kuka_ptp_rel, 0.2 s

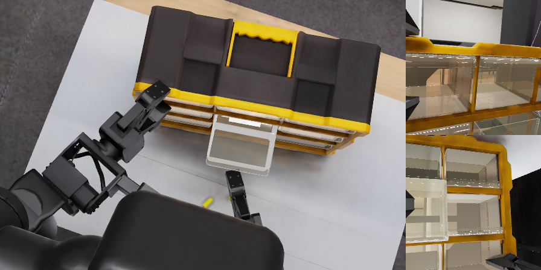R joints 35 -21 33 -101 89 7 -26, 221 -27 156, 85 51 -13, 13 2 99, 0. L joints 47 23 -7 -131 -78 -2 4, 298 134 284, 91 -38 -16, -19 -3 -98, 66. Camera 110 -4 1248, 15 5 -99, 33 -94 0

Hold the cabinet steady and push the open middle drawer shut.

R: PTP_REL {A1 -2.89, A2 0.84, A3 -0.26, A4 0.78, A5 -0.73, A6 -1.01, A7 1.93}
L: GRIP(65.0)
